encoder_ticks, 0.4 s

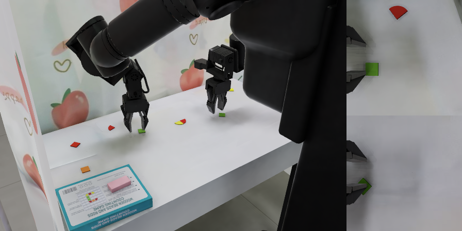R joints -18 -28 40 -89 -113 55 -79, 336 -139 40, 1 0 -100, -1 -100 0, 36. L joints -50 30 -72 -67 102 67 42, 411 174 33, 0 0 -100, -35 -94 0, 39. Camera -466 644 674, 69 -50 -52, -59 -81 0
1844,1731,2500,1040,758,2672,1145,36,1475,2386,1230,1281,3210,2814,2525,39

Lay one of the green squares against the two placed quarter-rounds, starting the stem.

1931,1725,2452,980,747,2481,1110,36,1476,2371,1229,1291,3213,2810,2535,39
